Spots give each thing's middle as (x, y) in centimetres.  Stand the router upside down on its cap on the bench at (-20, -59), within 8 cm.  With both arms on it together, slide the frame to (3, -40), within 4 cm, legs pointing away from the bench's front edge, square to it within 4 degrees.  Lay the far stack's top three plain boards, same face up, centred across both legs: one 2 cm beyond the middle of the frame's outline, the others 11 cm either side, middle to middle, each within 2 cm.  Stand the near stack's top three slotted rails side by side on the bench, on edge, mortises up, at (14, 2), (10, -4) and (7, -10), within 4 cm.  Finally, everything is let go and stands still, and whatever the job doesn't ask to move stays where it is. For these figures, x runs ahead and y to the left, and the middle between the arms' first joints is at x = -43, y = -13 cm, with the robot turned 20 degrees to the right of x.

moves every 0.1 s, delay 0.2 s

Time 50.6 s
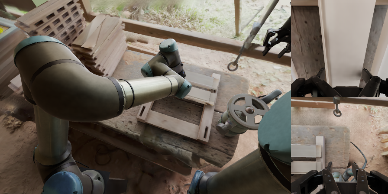C559 R625617360500600500593500462050 L543682362532594487538500592087

L482451509500496500500
L473442512500490500500
L468439514501485499500
L462437517501480499500
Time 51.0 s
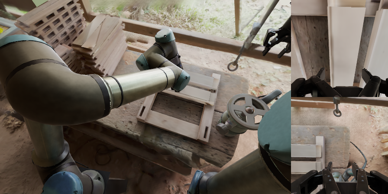C559 R625617360500600500593500462050 L538669364531594487535501594087

L461438518500479500500
L457443522500478500500
L454447526500477500500
L448456531501475500500
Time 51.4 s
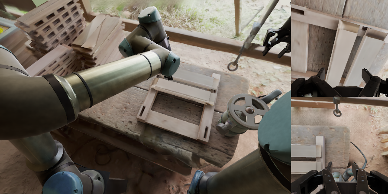C559 R625617360500600500593500462050 L524647370534594496511501599087

L445461535500474500500
L443469538501474500500
L442473540500474500500
L441477541501474500500
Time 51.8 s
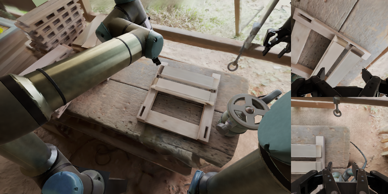C559 R625617360500600500593500462050 L505632382533594507479500598087

L440477541500474499500
L440479540500475500500
L440478541500475500500
L439482540500475500500
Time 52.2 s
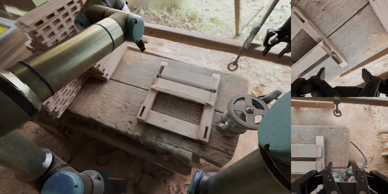C559 R625617360500600500593500462050 L484623397529594517448500586087

L438484539500476500500
L436488537500478500500
L435490536500479500500
L434494533500481500500
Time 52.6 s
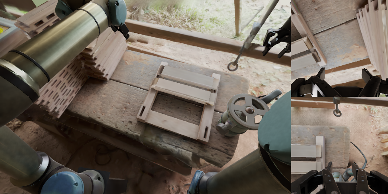C559 R625617360500600500593500462050 L461617412522594525424500565087

L433496532500482500500
L436500528500485500500
L440502525500487500500
L455503518500491500500
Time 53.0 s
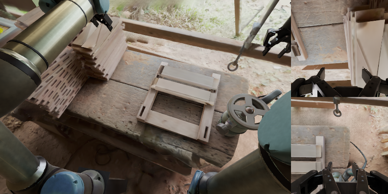C559 R625617360500600500593500462050 L437615424516594530411500545087

L466501514500494500500
L484500506
L493500503
hold
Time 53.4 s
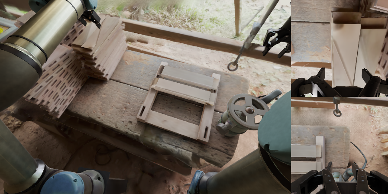C559 R625617360500600500593500462050 L421615431512594531406500535087

hold
hold
L503507507
L506515515
L510527525
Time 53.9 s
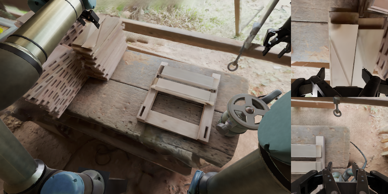C559 R625617360500600500593500462050 L421616431512594531406500535087

L512532529
L512532528
L510528524500501500500
L506522516
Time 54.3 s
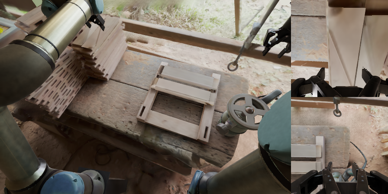C559 R625617360500600500593500462050 L424625440512594531406501535087

L504518510
L502514505
L502515504
L501513502499500501460
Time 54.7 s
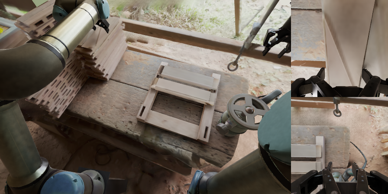C559 R625617360500600500593500462050 L427633446513594532407500536087

L500500500500500500460
L500500500500500500460
L499497495499500500460
L499497495499500500460
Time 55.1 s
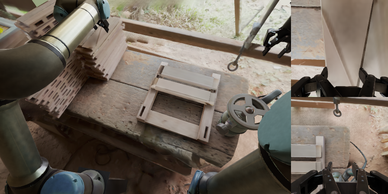C559 R625617360500600500593500462050 L427632447512593533407500536075

L499497496499500500460
L500498500
L500498500
L499498500
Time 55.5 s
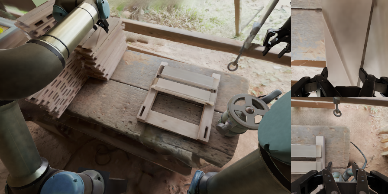C559 R625617360500600500593500462050 L427632446512594532407500536075

L499498500
L499498500
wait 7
L504500499
L508500497
L511501496
L511501496
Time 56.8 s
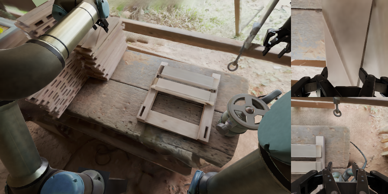C559 R625617360500600500593500462050 L427631445512594532407500536075

L507501498
L504501499
hold
hold
